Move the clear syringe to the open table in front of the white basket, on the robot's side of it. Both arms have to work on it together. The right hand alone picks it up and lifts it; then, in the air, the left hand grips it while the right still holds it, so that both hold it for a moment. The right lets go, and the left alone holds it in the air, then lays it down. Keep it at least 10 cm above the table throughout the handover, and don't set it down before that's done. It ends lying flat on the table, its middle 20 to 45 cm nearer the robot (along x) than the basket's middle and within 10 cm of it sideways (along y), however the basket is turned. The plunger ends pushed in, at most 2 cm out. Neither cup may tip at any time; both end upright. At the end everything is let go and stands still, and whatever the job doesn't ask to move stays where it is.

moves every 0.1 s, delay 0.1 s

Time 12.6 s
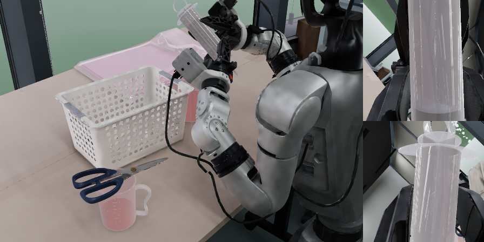C531 R510575470420465452446576535038e573613471 L521583466504465594554422468037e537626399

R500499502 L498499499
R500499502 L498499499
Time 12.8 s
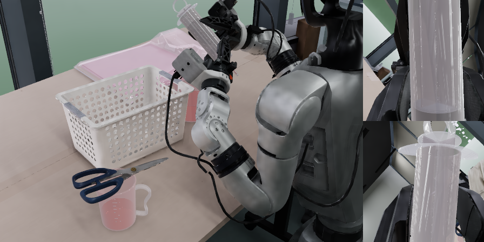C531 R510575470420465452446576535038e573613471 L521583465504465593554422468037e537626399

R500499502 L498499499
R500499502 L498499499
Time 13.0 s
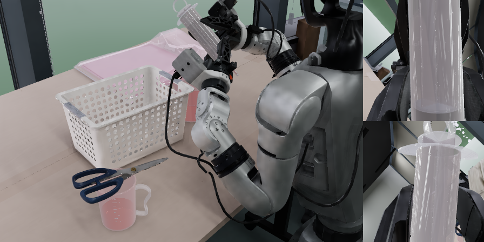C531 R510575470420465452446576535038e573613471 L521583465504465593554422468037e537626399

R500499502 L498499500
R500499502 L498499500
R500499502 L498499500
R500499502 L498499500
R500499502 L498499500
R500499502 L498499500
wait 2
R500499502499501501529
R500500502499501501529
R500500501500501500524
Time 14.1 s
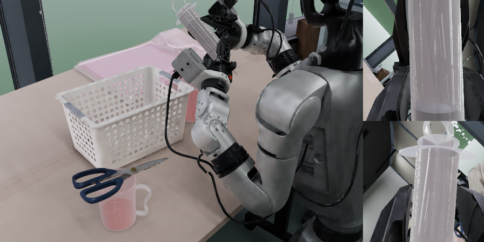C531 R510574472419462455445576536060e573613471 L519582465501462593554422468037e537626399

R499505493501497498506 L506503502498502501490
R499504493501497499500 L505503501
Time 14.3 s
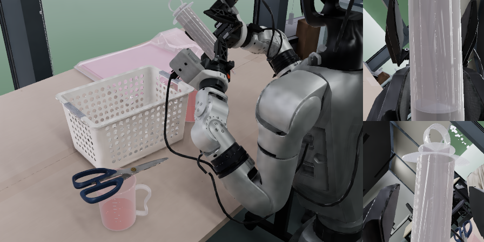C531 R510574472419464455446576536065e574613471 L520582465502463593554422468037e537626398

R500502495 L503502501
R500502497
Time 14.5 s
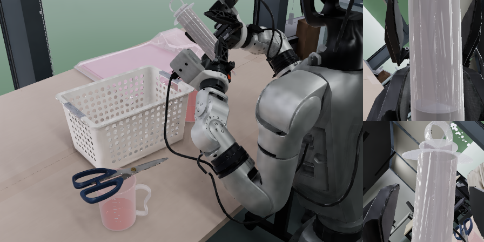C531 R510574471419463453445576535065e573613471 L520583465502464593554422468037e538626398

R503502502 L497500495499501501490
R506502507 L493500489498501502490
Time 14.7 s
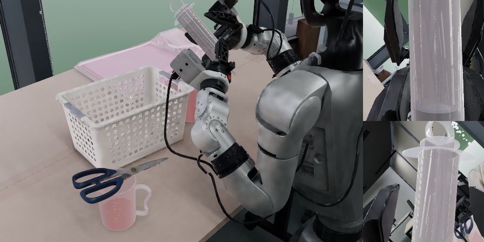C531 R510575470420464453445576535065e574613472 L520583465503465594555422469037e537626398

R514503515 L488502478495502504490
R521503523 L482505470493501506490
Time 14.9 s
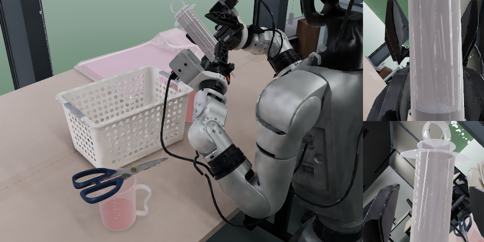C531 R511576472419465453446576536065e575613473 L519584462505468594557423470037e533626394

R525502526 L488514471490502508490
R525502526 L494520475488502510490
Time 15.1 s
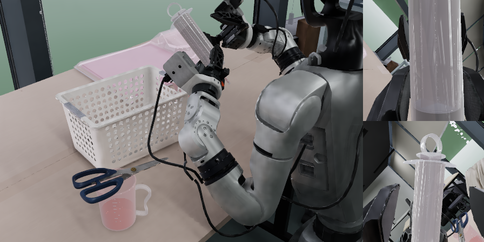C531 R515577477419465453446576536065e578612475 L516586456508475597561424476037e530624388

R520501520 L500525479486502512490
R514501516 L502528481485502513490
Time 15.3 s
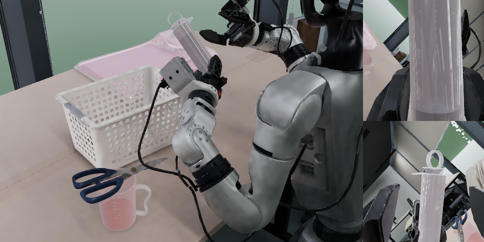C531 R519577481420465452445576535065e581611478 L517591453511485598565427481037e528623383

R508500509 L504529482485502514490
R504500506 L503531482484502515490
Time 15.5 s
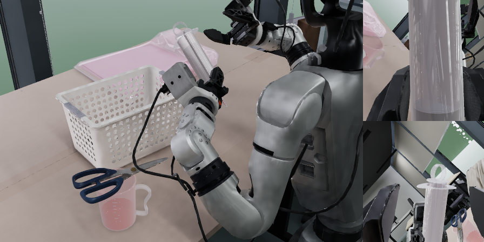C531 R521577482420464452445576535065e582610478 L518596450515495599571431486037e528621379

R502499503 L502532482484501516490
R502499503e507499503 L501532482484501516490
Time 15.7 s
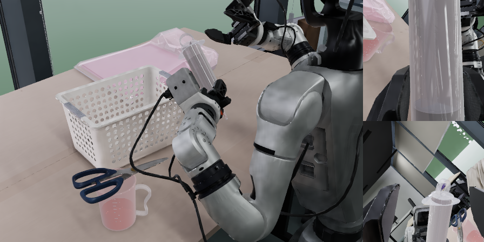C531 R521577482420464452445576535065e583610479 L520602447517506598576436491037e528620376

R502499503e508499503 L500532483484501516490e501487476
R501497501 L500532484483501516490e499484475
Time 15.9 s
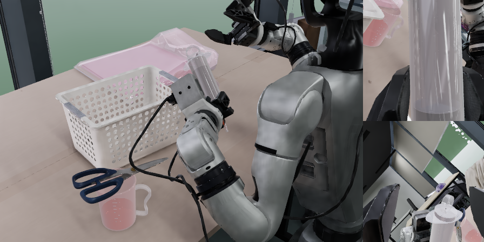C531 R521578483419465453446577535065e583610479 L521608443518518597582443496037e528618372

R501497500 L500529489484501516490
R501498501 L500526493485501516490
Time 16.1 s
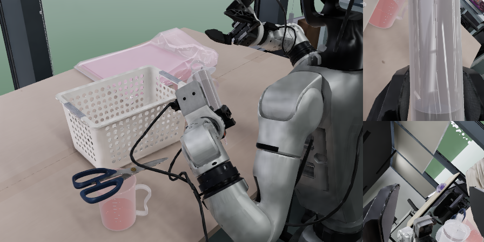C531 R521577483420464453445576535065e584610479 L522613441517530594587451500037e528616369

L499527494484501516490
L498529494483501515490e487486492
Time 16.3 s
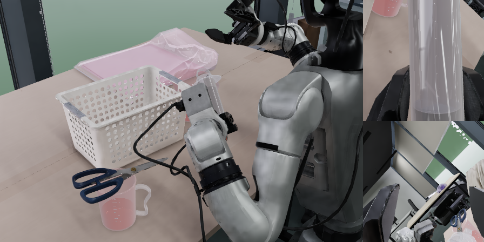C531 R521577483420464453445576535065e584610479 L522617440516540590591459502037e527614367

L498528494483501515490e484485493
L498527495484500515490
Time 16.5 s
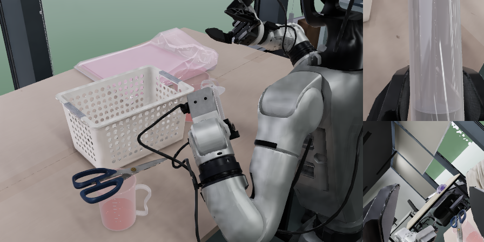C531 R521577483420463453445576535065e584610479 L523623439513552585595468504037e524612367

L499526496484500515490
L500527495483501515490e480490507
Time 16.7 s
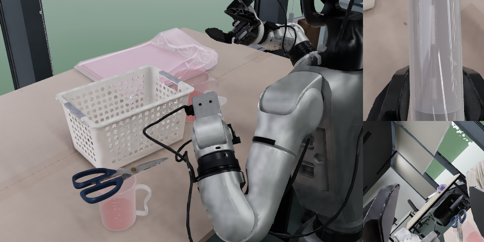C531 R521577483420464453445576535065e584610479 L523627439508560580597478506037e521611367

L501530493483502514490e481489506
L502530494485501512490
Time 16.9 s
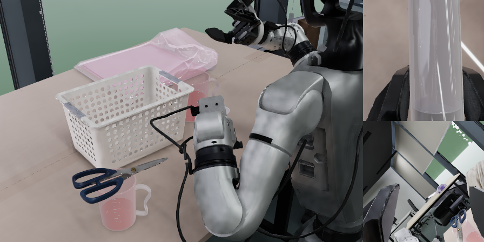C531 R521577483420464453445576535065e584610479 L524632438504569572599488505037e518610369

L500520498491500507490
L497519497493499506490
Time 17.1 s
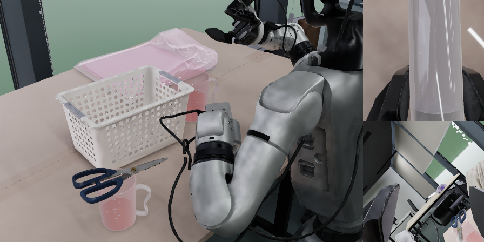C531 R521577483420464453445576535065e584610479 L525636438502573568600493503037e516609370

L496519496494498504490e497496499
L493518498495498505490e496495498
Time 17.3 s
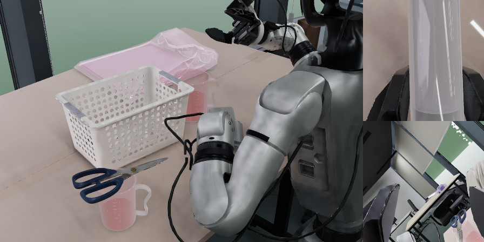C531 R521577483420464453445576535065e584610479 L526639437502576565600495503037e516609371

L493515499496498505490
L494511501498498504490
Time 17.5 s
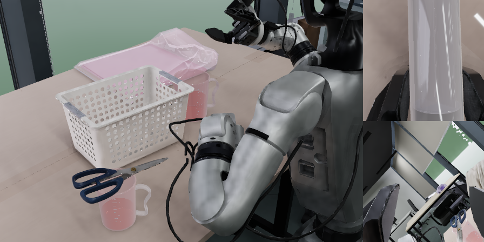C531 R521577483420464453445576535065e584610479 L526642436501578563600497502037e515609371

L493508500499497504490
L492507500499497503490
